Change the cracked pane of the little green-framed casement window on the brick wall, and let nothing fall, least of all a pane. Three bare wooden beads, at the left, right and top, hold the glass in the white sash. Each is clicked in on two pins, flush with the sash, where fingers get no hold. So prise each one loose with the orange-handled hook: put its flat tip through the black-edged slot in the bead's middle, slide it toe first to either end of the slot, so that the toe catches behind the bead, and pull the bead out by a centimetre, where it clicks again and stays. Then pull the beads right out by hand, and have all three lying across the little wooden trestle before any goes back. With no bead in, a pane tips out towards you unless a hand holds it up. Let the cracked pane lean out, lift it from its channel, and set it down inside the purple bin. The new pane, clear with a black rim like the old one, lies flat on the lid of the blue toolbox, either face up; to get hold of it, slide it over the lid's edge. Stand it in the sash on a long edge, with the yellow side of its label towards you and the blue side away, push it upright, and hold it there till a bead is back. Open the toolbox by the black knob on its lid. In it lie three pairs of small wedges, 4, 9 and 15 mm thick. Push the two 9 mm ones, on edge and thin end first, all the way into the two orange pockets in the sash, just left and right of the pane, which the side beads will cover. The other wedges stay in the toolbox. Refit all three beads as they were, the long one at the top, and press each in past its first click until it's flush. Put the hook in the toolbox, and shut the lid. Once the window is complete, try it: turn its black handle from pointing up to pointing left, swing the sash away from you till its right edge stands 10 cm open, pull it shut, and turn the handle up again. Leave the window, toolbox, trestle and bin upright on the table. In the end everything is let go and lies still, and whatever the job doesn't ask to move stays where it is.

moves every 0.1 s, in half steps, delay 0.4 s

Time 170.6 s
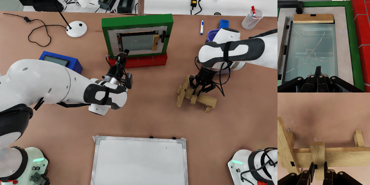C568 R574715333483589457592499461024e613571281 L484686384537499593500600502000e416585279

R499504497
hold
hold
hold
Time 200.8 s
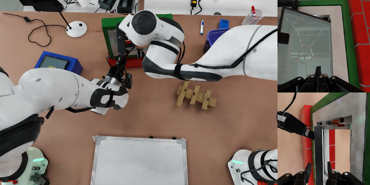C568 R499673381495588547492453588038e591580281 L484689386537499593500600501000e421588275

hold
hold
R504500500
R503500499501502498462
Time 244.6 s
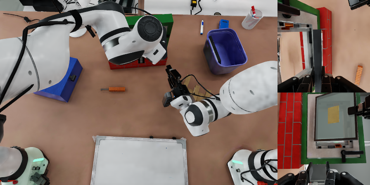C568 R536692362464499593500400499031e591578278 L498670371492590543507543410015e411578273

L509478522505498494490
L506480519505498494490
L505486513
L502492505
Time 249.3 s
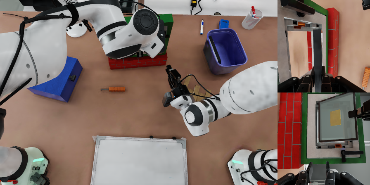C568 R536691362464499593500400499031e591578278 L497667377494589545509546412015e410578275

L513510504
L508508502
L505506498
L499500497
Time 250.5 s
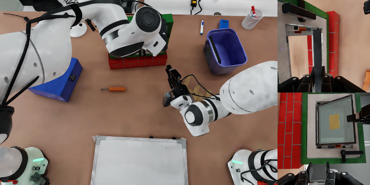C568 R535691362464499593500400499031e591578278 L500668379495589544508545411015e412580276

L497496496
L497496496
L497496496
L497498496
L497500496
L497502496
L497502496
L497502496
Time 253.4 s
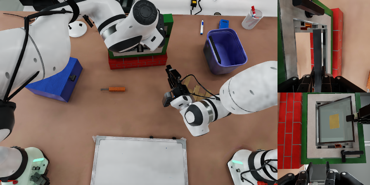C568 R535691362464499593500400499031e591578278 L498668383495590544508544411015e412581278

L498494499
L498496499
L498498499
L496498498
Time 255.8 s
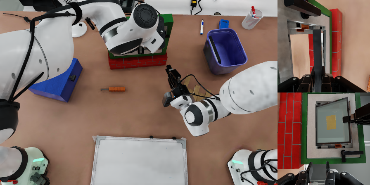C568 R535691362464499593501400499031e591578278 L498671383495590544508544411015e413582278

L503514499
L503514499
L503514499
L503512499
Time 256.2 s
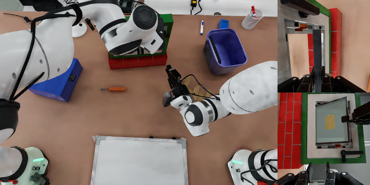C568 R535691362464499593501400499031e591578278 L498672383495590544508544411015e413582279

L501510498
L502508496
L502506496
L502506496
L501506498
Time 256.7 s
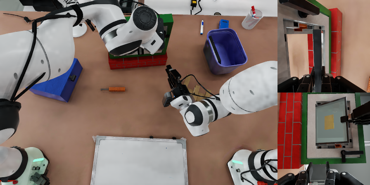C568 R535691362464499593501400499031e591578278 L498673383496590544508544411015e413582279

L499506497
L499506497
L499506497
L499506497
R478502518500500500468 L499506497
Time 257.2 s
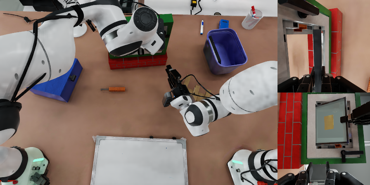C568 R535691362464499593501400499031e591578278 L498673383495589544509545411015e413582279

R454504533500498500468 L498504499
R433508549498498499469 L498504499
R421514559496498498485 L498504499
R417516564 L498504499
R418518566498500495500 L498504499
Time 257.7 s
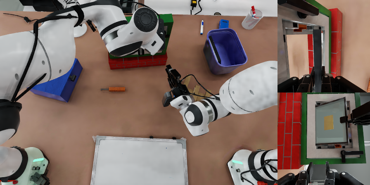C568 R534691363464498593501400498015e591579279 L499673383495589545509545411015e413582279

R422516566499500493500 L498504499
R429514565499500493500 L498504499
R450512551498500495500 L498504499
R466504550498500495500 L498504499
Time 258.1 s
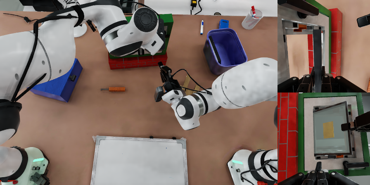C568 R522691370463498593503400499000e588582281 L499673383495589545509545411015e413582279

R481498547498500495500 L498504499
R489492544498500495500e498502504 L498504499
R493490541498500495500e502500501 L498504499
R494490535498498495500 L498504499
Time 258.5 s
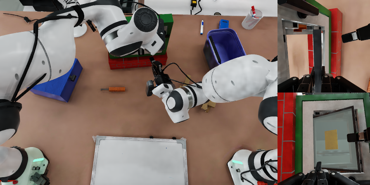C568 R514692377463498593503400499000e585586284 L499673383495589545509545411015e413582279

R489490526498498495500 L498504499
R490492520498498495500 L498504499
R491494513 L498504499
R493494514 L498504499
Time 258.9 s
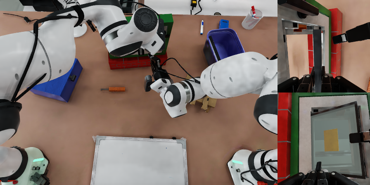C568 R513691384464498593503400499000e584587285 L499673383495589545509545411015e413582279

R492494516498498495500 L498504499
R494494517498498495500 L498504499
R494496513e495498493 L498504499
R496498509e495498493 L498504499
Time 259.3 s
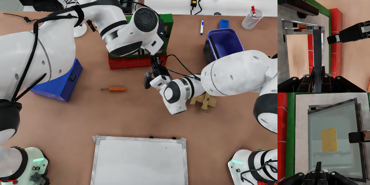C568 R513689386464498593503400499000e585587286 L499673383495589545509545411015e413582279

R496500504 L498504499
R493500501 L498504499
R493500501 L498504499
R495500502 L498504499
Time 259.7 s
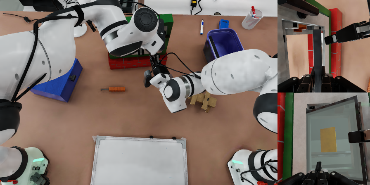C568 R513689388463499593502400499000e585587285 L499673383495589545509545411015e413582279

L498504499
L498504499
L498504499
L498504499
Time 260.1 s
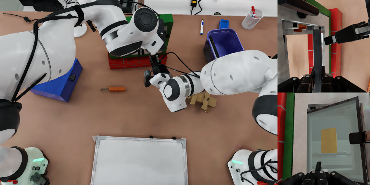C568 R512689388463499593501400500000e584587285 L499673383495589545509545411015e413582279

L498504499
R502498501 L498504499499500502521
R501496503 L498504499499500502521
R501496503 L498504499499500502521
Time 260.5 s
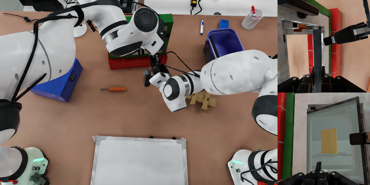C568 R512689388463500593501400500000e584587285 L499673383495589545508545411015e413582279

R501496503 L498502499500500500511
R500494504 L499474493
R502494505 L500450487
R502494505 L502426470
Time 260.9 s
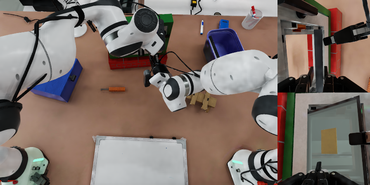C568 R512689388463500593500400500000e584587285 L499674382495589544508545411036e413583278

R501494503 L499406453
R501496503 L495416457
Re494500490 L478422449501508512500
Re492500489 L461430443500518522500
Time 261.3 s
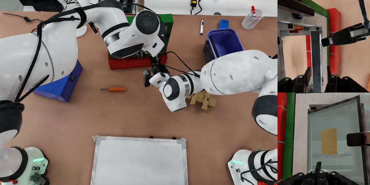C568 R511689388463500593500400500000e584587285 L500673381495589544508545411036e413582278

R500496504 L448450443500528531500
R499494506 L441462444499534538500
R499492511 L435474447497538541500
R500492513 L433480451497540543500
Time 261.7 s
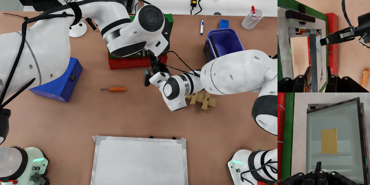C568 R512689389463500593500400500000e584587284 L500663375492589545505546411036e411579274

R499492515 L432480453497540543500
R499494515 L434478454497540543500
R500498513 L434474454497540543500
R498500513e493504496 L434470454497540543500
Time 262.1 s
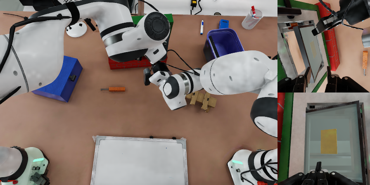C568 R511687390463500593499400499000e583587284 L494660368482586548482545413036e408576271

R498502513e491506496 L435468456497540543500
R497502514 L435468456496540545500
R496506507 L434466458496538545500
R496508504 L433464460496538545500
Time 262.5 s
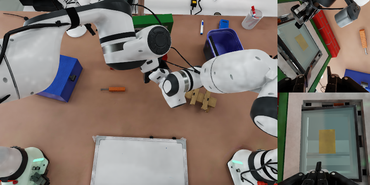C568 R511686393463499593499400499000e583587284 L487659364472581552458539418036e405573268

R496508503 L434462463495538547500
R496508503 L435460465495536547500
R496508503 L435458465495536547500
R496508503 L436458466495536547500
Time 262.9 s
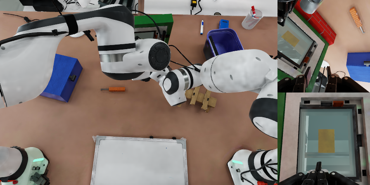C568 R512685394463500593499400499000e583587283 L479656359464573558437527427036e402571265

R496508503 L451466473495526533500
R496508503e486508493 L454466475494524530500
R496508503e484508492 L457466479494522530500
R496508503 L458466481496522531500
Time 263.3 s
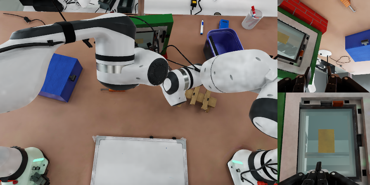C568 R511685394463500593500400500000e583587283 L472652356457564564422510438036e399569263

R498506504 L465472480496518522500
R500506504 L469472482496516521500
R503504504 L470472483496516518500
R503502504 L470470485496516521500
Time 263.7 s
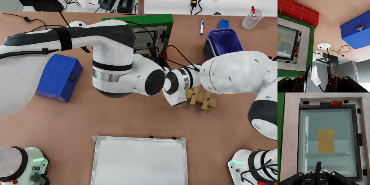C568 R511686394462500593501400500000e582588282 L468649354454558567416497445036e396567262

R503502504 L468470484496516521500
R503502504 L468470484496516521500
R503502504 L470472483496514518500
R503502504e490504493 L476476486496510513500
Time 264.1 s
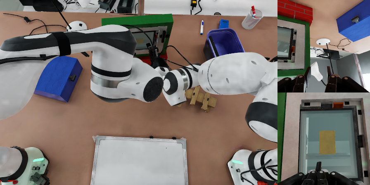C568 R511686394462500593500400500000e581588282 L466647353453554570414490450036e394567261

R503502504e490504493 L479480488496508509500
R503502504 L483482489496506504500
R503502504 L482484491496506504500
R504502504 L484482492496506504500
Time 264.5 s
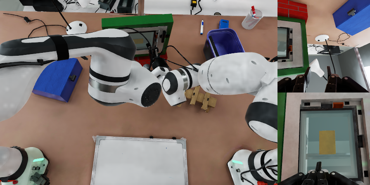C568 R511686394462500592500400500000e581588282 L464645352452551572413483454036e393566261

R504502504 L484484492496506503500
R504502504 L488488492
R504502504 L493494496
R504502504
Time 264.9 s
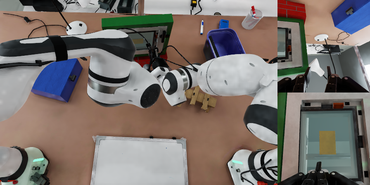C568 R510686394462500592500400500000e580588281 L463645352452550572413481455036e392566260

R504502504 L501504503
R504502504 L504506504
R504502504 L507506504
R504502504 L507504504
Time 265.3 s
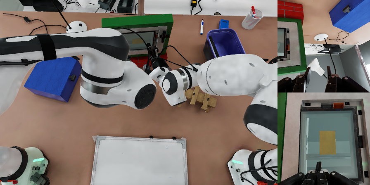C568 R510686394462500592500400500000e580588281 L461642351453551572412481457036e388564260

R504502504 L507504504
R504502504 L506504505
R504502504 L506504505
R504502504 L506504505
R504502504 L506504505
R504502504 L506504505
R504502504 L506502505
R504502504 L505500503
R504502504 L505498503
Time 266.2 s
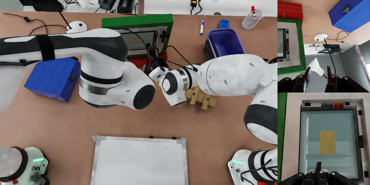C568 R510686394462500592500400500000e580588281 L461643350453551572412480457036e388564260

R504502504
R504502504
R504502504
R504502504 L487488496502506514500
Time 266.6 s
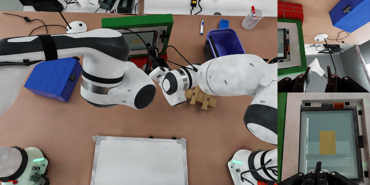C568 R510686394462500592500400500000e580588281 L461643351453551572412480457036e389565260

R504502504 L477476493502514528500
R504502504 L470470494504522542500
R504502504 L466468492505526549500
R504502504 L470472498508528551500
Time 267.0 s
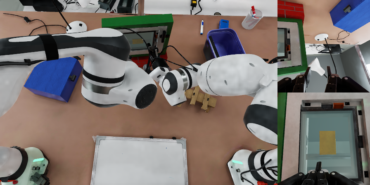C568 R510686394462500592500400500000e580588281 L462643352454550573412480457036e389565260

R504502504 L474474507511528550500
R504502504 L486480520514528547500
R504502504 L495486533518528545500
R504502504e489504490 L505494543521528544500
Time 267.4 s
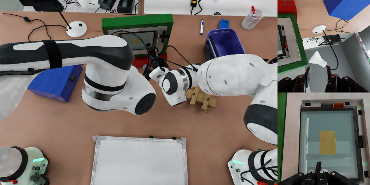C568 R510686394462500592500400500000e580588281 L460639353453537580413464466036e389565260

R504502504e489504490 L514504552522528545500
R504502504 L522518555522530545500
R504502504 L525526557520530546500
R504502504 L528534552518530545500
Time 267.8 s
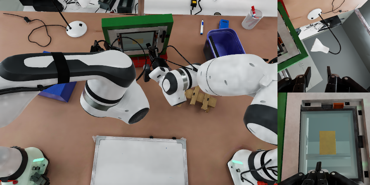C568 R510686394461500592500400500000e580588281 L461635358459519589418450473036e391565260

R504500504 L530536548517530546500
R504500504 L531540540515530546500
R504500504 L533544537513530546500
R506500505 L531550531513530546500
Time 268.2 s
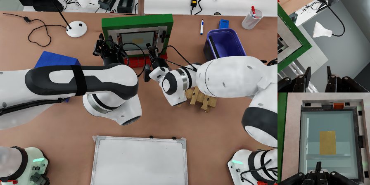C568 R510686394461500592500400500000e579589280 L466638367472499596426437478036e396567261

R506500505 L531554527510530547500
R506500505e489504490 L529562523510528547500
R504500504e489504490 L526566520510528547500
R504500504 L521574515507528548500e525520521
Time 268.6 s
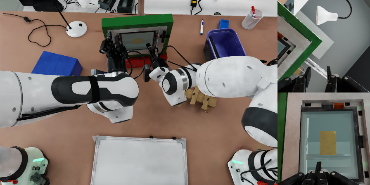C568 R510686394461500592500400500000e579589280 L473644373491486599437424483036e403571264

R504500504 L519580512507530548500e522520522
R506500505 L511586505503528548500
R506500505 L507590499501528547500
R506500505 L501566494502518537500
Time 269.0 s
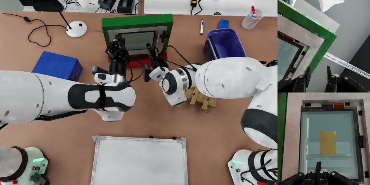C568 R510686394461500592500400500000e578589279 L480654377511480597453413488036e408575266

R506500505 L499566493502518537500
R506500505 L502570492504520538500
R506500505 L500558496502518532500
R506500505 L495558502502516532500
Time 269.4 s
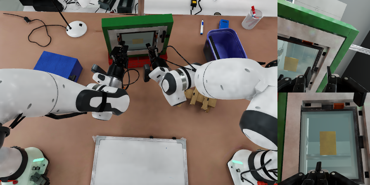C568 R510686394461500592500400500000e578589278 L483668378530484594470405493036e413579270

R506500505e489504490 L493554505503516530500
R506500505e489504490 L495548506502514528500
R506500505 L494538508502512523500
R506500505 L493522514503506517500
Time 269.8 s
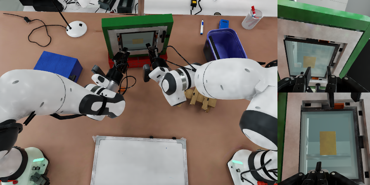C568 R510686394461500592500400500000e577589278 L485678377541489590484401495036e416582272

R506500505 L494506521503502513500
R506500505 L496496527503500508500
R506500505 L495492529503500508500
R506500505 L495492529504500506500e509506491
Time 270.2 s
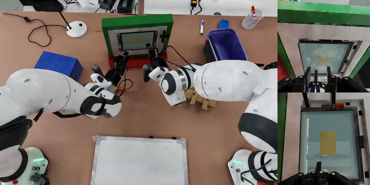C568 R510686394461500592500400500000e577589277 L485686378549494587494400496036e418584273

R506500505 L493494528504500506500e512508488
R506500505 L495494524504500506500
R506500505 L501494516
R506500505 L504494506
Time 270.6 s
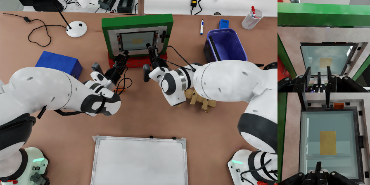C568 R510686394461500592500400500000e576589277 L484686381550494587496400496036e419585274

R506500505e493504492 L502492501
R506500505e493504492 L500492500
R506500505 L498492499
R506500505 L498490499
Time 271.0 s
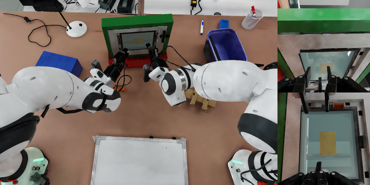C568 R510686394461500592500400500000e576589277 L484687384549494587498400495036e420586275

R506500505 L498492499
R506500505 L499494497
R506500505
R506500505
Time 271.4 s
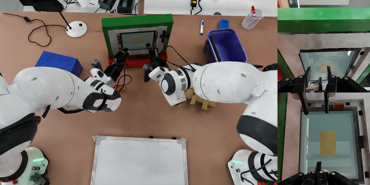C568 R510686394461500592500400500000e576590276 L484686384549494587499400494036e420587274

R506500505 L496502498
R506500505 L496502498
R506500505 L496502498
R506500505
